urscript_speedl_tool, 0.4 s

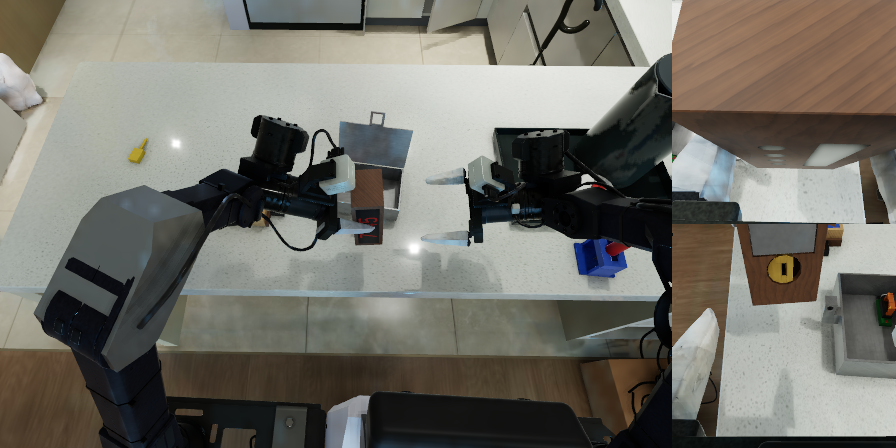R 149 532 281, -94 33 7, 8 2 100, 94. L 44 522 276, 91 42 0, 0 0 -100, 62. Camera 691, 0 90 43, 100 0 0

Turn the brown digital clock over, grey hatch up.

speedl(in_tool([0.014, -0.008, 0.026, 0.09, 0.04, -0.09]), a=5) # right
rq_move(7) # right
speedl(in_tool([0.017, -0.005, 0.014, 0.01, 0.20, -0.01]), a=5) # left
rq_move(201) # left
